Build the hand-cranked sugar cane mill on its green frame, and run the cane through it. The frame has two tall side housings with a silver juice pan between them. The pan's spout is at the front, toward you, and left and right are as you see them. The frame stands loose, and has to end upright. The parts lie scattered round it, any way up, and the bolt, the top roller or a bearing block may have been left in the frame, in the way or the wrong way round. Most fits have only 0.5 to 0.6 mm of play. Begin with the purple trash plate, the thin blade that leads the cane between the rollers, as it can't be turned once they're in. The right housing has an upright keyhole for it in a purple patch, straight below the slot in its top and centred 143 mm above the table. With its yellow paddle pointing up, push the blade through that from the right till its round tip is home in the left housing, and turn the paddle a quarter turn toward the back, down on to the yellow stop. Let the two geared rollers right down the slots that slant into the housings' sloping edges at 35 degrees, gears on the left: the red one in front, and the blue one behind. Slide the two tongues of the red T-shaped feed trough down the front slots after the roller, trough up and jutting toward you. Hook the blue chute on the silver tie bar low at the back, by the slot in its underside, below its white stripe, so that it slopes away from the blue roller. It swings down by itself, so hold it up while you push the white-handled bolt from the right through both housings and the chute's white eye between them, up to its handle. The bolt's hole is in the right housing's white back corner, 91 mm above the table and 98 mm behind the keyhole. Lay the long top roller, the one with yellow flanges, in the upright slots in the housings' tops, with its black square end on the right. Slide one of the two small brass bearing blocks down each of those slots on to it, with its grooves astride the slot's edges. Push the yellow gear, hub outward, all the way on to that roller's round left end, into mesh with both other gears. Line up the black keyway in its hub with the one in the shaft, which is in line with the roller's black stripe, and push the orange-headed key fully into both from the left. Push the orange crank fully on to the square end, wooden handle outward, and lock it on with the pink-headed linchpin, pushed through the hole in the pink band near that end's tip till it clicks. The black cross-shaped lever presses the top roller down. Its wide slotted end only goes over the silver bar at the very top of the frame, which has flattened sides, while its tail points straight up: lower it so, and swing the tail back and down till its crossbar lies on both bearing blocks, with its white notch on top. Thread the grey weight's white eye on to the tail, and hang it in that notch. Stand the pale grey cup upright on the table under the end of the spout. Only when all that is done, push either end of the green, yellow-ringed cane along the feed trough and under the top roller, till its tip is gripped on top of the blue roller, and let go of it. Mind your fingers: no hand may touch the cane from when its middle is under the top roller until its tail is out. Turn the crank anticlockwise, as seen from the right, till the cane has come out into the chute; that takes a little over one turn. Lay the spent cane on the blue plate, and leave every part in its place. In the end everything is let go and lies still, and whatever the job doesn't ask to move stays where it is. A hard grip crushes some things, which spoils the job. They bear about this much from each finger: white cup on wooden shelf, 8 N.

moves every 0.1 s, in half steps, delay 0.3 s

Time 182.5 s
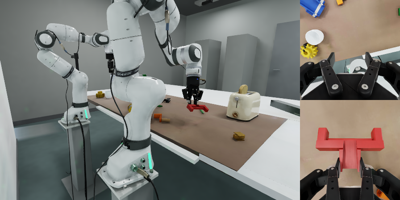C513 R560560463497596474410486459039e488445401 L411519606500600500542500409067e317462533

R406482528510466508490
R402482531510466508490
R399482533511464509490
R407484530510466508490
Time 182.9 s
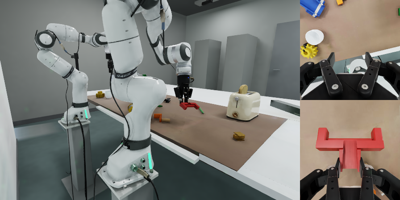C513 R548559468501597475420485442039e483445396 L411519606500600500542500409067e317462533

R405482531510466508490
R403482532510464508490
R408484532510466510490
R406484533510466510490
